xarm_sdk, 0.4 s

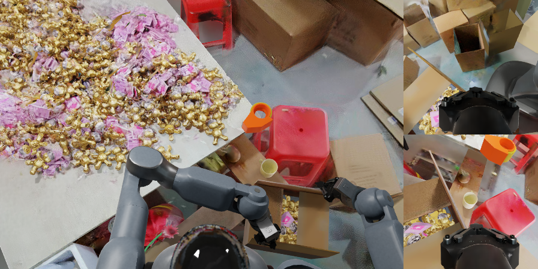R 359 -414 329, 41 28 -87, 80 -56 20, 0. L 119 -235 329, -38 -35 -86, -49 86 -14, 0. Camera 35 4 1595, 38 2 -92, 3 -100 -2
right.set_servo_cartesian([358.9, -414.0, 329.1, 166.8, -27.1, 61.0])
right.set_gripper_position(0)
left.set_servo_cartesian([118.6, -235.0, 329.3, -171.0, -29.9, -154.7])
left.set_gripper_position(0)

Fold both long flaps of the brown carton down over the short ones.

right.set_servo_cartesian([300.0, -405.4, 311.5, 172.0, -24.7, 58.7])
left.set_servo_cartesian([175.8, -242.0, 312.0, -170.1, -25.9, -149.9])
